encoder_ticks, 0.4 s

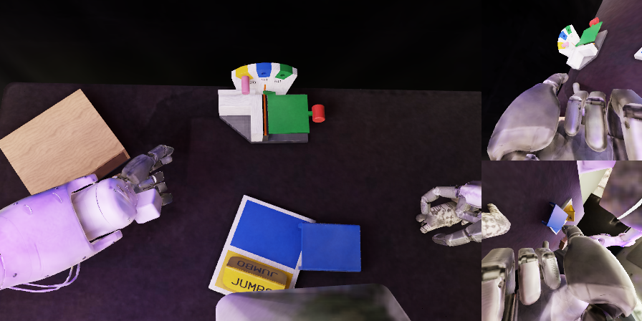R joints 92 -86 -18 97 -78 26 21, 352 -290 151, -33 61 -72, -93 -5 38, 46, tips -60 -66 199, -56 -121 199, -28 -77 100, -9 -79 93, 10 -87 83. L joints 116 -50 -56 103 66 -19 0, 496 192 149, 62 -74 -24, -16 19 -97, 22, tips -48 80 195, -46 109 195, -23 75 103, -3 77 97, 16 85 87. Camera 172 64 1050, 33 -1 -95, -2 -100 0
3100,1070,1843,3151,1165,2341,2292,46,-60,-66,199,-56,-121,199,-28,-77,100,-9,-79,93,10,-87,83,3364,1483,1412,3216,2800,1836,2053,22,-48,80,195,-46,109,195,-23,75,103,-3,77,97,16,85,87

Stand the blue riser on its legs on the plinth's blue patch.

3038,1008,1796,3267,1532,2241,2085,32,-58,-73,198,-52,-114,198,-28,-77,100,-9,-79,93,10,-87,83,3364,1483,1412,3216,2800,1836,2053,25,-47,81,195,-46,109,195,-23,75,103,-3,77,97,16,85,87
